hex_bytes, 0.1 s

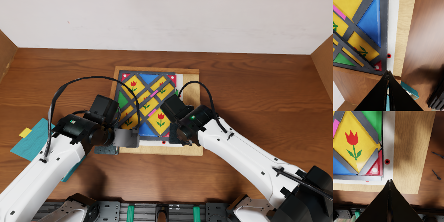R 67 633 203, -3 98 19, 100 3 -3, 0. L -168 621 185, 6 97 22, -2 22 -98, 0. Camera 751, 1 90 43, 100 -2 0

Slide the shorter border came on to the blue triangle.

7FA7F881F800800800FFF8058037FF800800800FFF
